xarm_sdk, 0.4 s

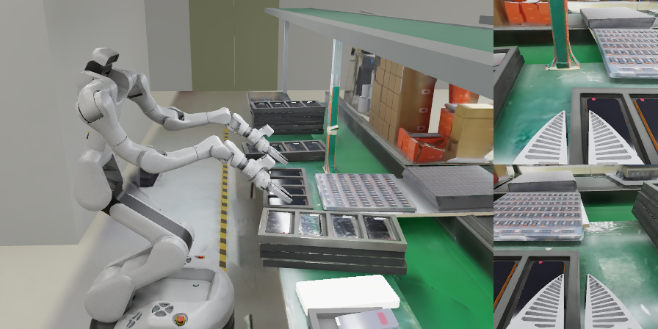R 583 30 69, 78 3 -62, 4 -100 0, 32. L 565 503 70, 78 3 -62, 4 -100 1, 33. Base. Camera 551 -1774 878, -8 94 -34, 100 8 0
right.set_servo_cartesian([583.4, 29.7, 69.1, 179.7, -51.7, 2.5])
right.set_gripper_position(229)
left.set_servo_cartesian([565.0, 502.6, 70.5, 178.9, -51.6, 3.4])
left.set_gripper_position(233)
base.move(0.0, 0.0, 0.0)

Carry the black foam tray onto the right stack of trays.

right.set_servo_cartesian([585.3, 35.5, 68.3, 180.1, -51.7, 2.4])
right.set_gripper_position(230)
left.set_servo_cartesian([567.5, 505.4, 70.3, 179.1, -51.6, 3.4])
left.set_gripper_position(230)
base.move(-0.3, -0.2, 0.0)
